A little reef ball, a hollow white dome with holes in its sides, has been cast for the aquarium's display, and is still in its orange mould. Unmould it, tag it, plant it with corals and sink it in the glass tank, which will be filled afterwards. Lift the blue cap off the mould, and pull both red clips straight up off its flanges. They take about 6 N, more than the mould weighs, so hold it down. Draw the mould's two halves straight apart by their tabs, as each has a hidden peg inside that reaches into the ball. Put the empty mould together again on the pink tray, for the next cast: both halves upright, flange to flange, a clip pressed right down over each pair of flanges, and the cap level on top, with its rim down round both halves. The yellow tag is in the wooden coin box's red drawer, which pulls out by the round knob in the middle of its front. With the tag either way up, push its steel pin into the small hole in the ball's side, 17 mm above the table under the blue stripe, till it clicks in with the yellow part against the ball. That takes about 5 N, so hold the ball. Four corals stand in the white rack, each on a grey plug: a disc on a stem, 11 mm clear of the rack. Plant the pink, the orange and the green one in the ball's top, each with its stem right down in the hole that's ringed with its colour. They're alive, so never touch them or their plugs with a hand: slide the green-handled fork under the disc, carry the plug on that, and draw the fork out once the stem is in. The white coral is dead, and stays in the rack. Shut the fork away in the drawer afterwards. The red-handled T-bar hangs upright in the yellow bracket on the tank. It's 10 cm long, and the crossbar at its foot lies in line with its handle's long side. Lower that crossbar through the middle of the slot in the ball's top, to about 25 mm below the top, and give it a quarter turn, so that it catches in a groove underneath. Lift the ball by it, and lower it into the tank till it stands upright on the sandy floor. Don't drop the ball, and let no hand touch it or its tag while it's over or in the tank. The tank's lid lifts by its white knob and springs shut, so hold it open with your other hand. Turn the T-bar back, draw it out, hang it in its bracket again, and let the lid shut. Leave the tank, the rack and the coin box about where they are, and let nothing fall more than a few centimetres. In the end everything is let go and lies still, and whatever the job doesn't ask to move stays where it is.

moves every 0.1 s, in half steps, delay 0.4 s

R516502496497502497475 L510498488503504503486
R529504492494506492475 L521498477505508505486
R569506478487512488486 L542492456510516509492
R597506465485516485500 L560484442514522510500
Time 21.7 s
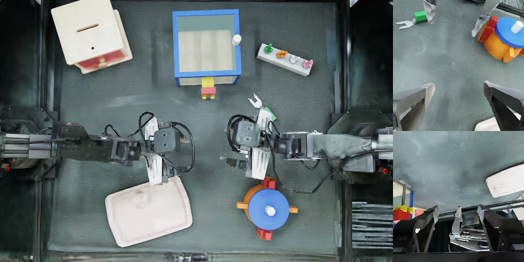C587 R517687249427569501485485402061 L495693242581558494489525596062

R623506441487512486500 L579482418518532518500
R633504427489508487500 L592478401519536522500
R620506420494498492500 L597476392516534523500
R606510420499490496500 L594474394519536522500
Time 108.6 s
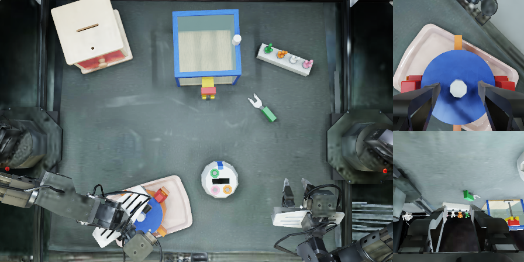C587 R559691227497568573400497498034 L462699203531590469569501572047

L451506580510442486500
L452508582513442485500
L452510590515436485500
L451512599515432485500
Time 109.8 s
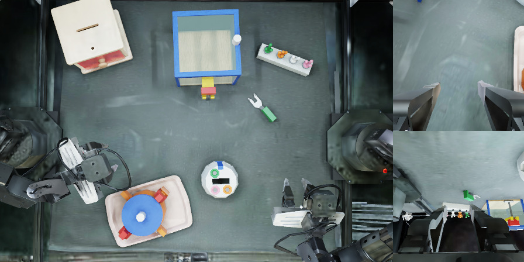C587 R559691227497568573400497498034 L444697244549580536455488588047

L476512630515410490500
L484510631514408487500
L491508626514412487500
L495508621513416489500
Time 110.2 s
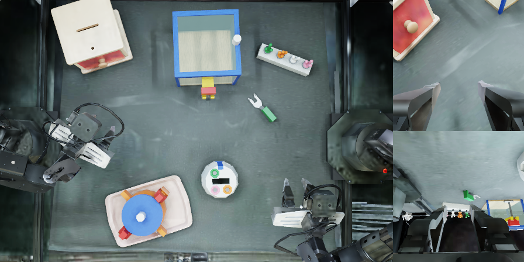C587 R559691227497568573400497498034 L439699266527572564413489549047

L499506591510438493500
L501502565507456496500
L501500532504478499500
L500500515504490501500
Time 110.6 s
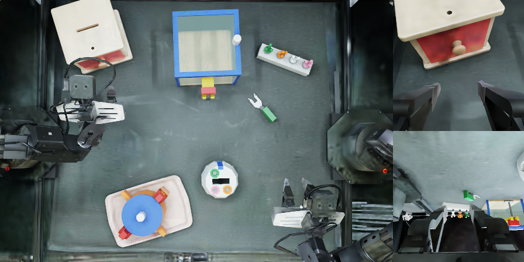C587 R559691227497568573400497498034 L437702289493567574400496494047

L500498506
L499498504
L499498504
L499498504
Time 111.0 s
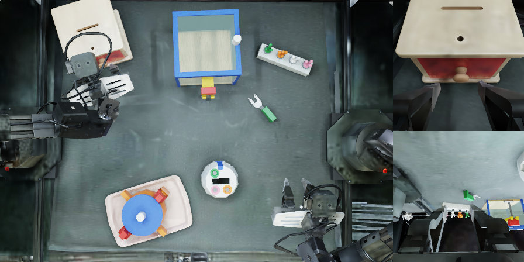C587 R559691227497568573400497498034 L437702300477565572405500469047

L501498504
L499498504
hold
hold
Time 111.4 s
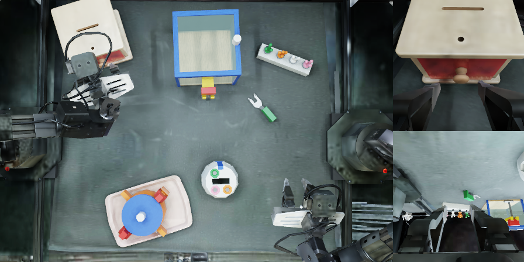C587 R559691227497568573400497498034 L437702300476565572405500468047

hold
L499504504498502499500
L500510508
L498518514
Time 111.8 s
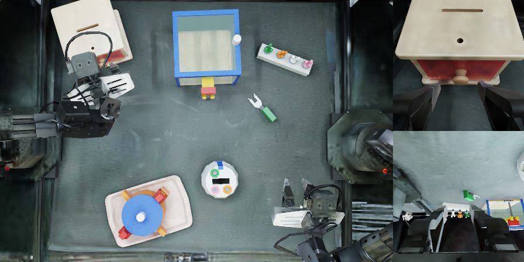C587 R559691227497568573400497498034 L437702300476564573405500468047

L492524521
L489524518
L487520515
L490514507
L492510500
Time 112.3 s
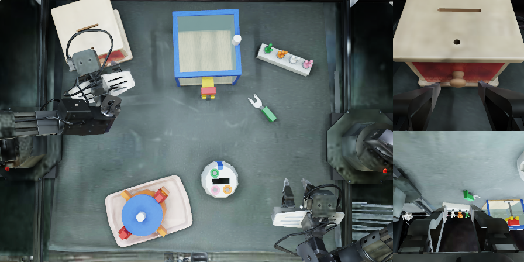C587 R559691227497568573400497498034 L438704302477565573405501469047

L493506496
L493506496
L493506496
L493506496
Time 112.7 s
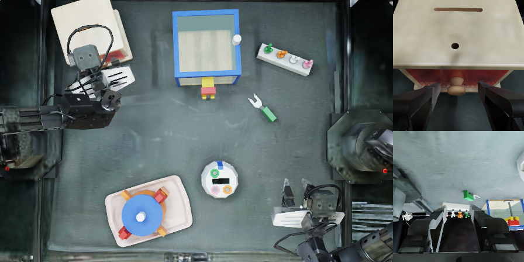C587 R559691227497568573400497498034 L437706305477565573405501469047

L495502496
hold
hold
hold
hold
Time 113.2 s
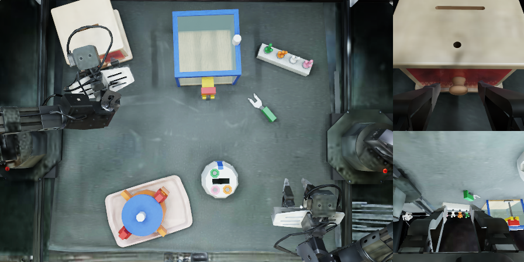C587 R559691227497568573400497498034 L437706305477565573405500469047

L500500500501500498460
L500500500501500498460
L500498500501500498467
L500498500500500500478
L502498501501500498478
